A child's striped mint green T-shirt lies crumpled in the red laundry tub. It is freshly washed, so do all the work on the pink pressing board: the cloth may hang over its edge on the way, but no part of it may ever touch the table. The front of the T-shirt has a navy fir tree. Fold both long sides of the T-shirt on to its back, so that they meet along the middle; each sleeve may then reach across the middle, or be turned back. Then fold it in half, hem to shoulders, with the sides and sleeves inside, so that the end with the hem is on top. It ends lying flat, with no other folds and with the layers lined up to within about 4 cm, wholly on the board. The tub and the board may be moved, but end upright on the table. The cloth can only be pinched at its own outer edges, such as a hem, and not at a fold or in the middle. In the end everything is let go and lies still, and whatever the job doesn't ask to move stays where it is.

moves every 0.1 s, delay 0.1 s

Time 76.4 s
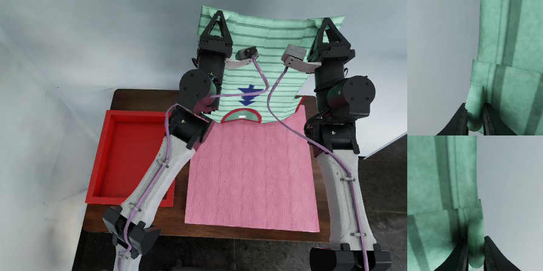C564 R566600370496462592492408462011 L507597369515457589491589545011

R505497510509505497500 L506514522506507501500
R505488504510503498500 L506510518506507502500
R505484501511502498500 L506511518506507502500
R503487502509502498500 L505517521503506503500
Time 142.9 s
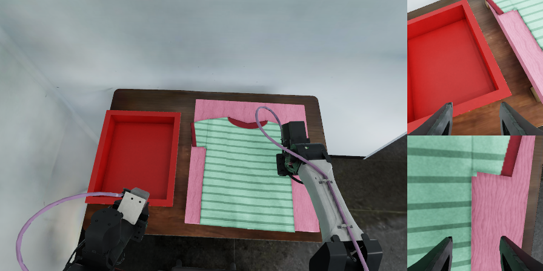C564 R571705318527594521596474495039 L457678283517564575593514466039

R499502515503503504500
R498503514503502504500
R498501512503502504500
R498499511503502503500
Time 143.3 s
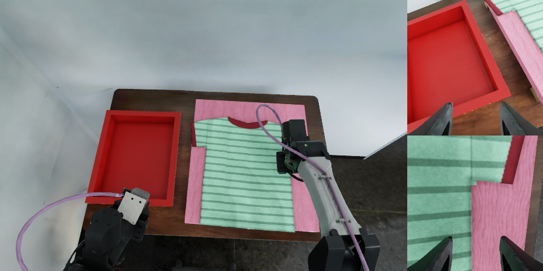C564 R572707320526594521597475494039 L457678283517564575593515466039

R498497509503502503500
R497497508503502503500
R497497508502502503500
R498497507502501503500
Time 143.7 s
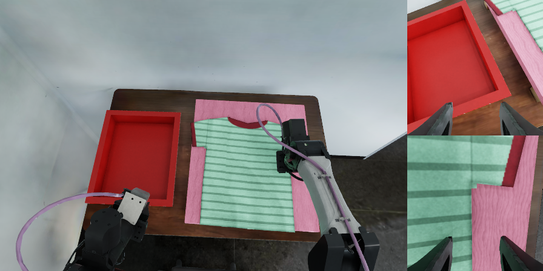C564 R572707321526594522597475493039 L457678283517564575593515466039

R498498506502501503500
R499500502
hold
hold
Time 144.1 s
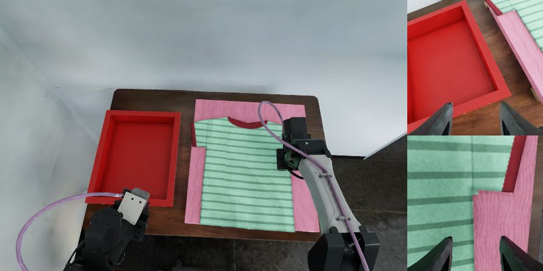C564 R571706322524594523597477492039 L457678283517564575593515466039

hold
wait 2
R501503501
R500506502
R500506502
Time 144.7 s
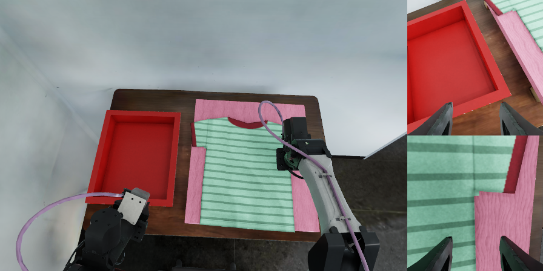C564 R571706323523594524597478492039 L457678283517564575593515466039

R500508500
R500510498
R500509497
R501512496
